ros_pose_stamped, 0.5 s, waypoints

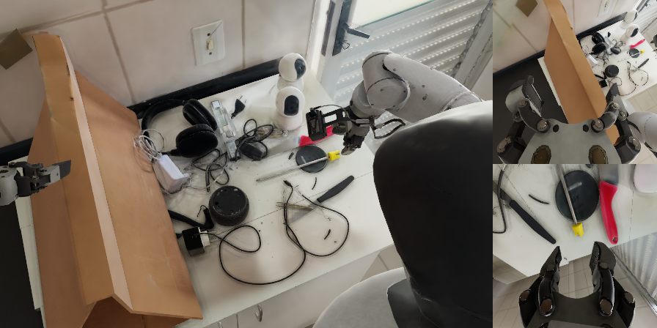R 511 -198 82, 11 11 -99, 95 -31 7, 53. L 455 441 415, 73 -31 -61, -40 -92 -1, 121. Camera -1 261 956, 52 -20 -83, -36 -93 0
right_pose: {position: {x: 0.5112, y: -0.1978, z: 0.0820}, orientation: {x: -0.805, y: -0.587, z: -0.079, w: 0.013}}
right_gripper: {position: 0.0534}
left_pose: {position: {x: 0.4548, y: 0.4412, z: 0.4152}, orientation: {x: 0.879, y: -0.186, z: 0.431, w: 0.085}}
left_gripper: {position: 0.1206}

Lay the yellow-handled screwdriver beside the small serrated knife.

right_pose: {position: {x: 0.5246, y: -0.1883, z: 0.0708}, orientation: {x: -0.748, y: -0.663, z: 0.002, w: -0.002}}
right_gripper: {position: 0.0397}
